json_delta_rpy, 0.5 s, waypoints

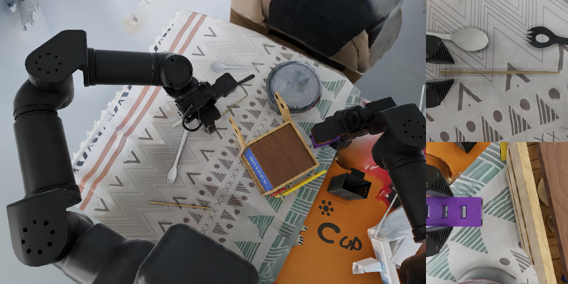R 541 -180 69, 0 0 -100, 69 72 0, 44. L 395 176 26, 1 1 -100, -39 -92 -1, 23. Camera 164 18 1035, 19 11 -98, 49 -87 0

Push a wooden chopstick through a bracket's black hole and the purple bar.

{"right": {"rotation": {"roll": -0.1, "pitch": -0.1, "yaw": 0.1}, "grip": 0.00}, "left": {"position": {"x": -0.9, "y": -0.3, "z": -14.3}, "rotation": {"roll": 0.0, "pitch": 0.1, "yaw": 0.1}, "grip": 0.22}}
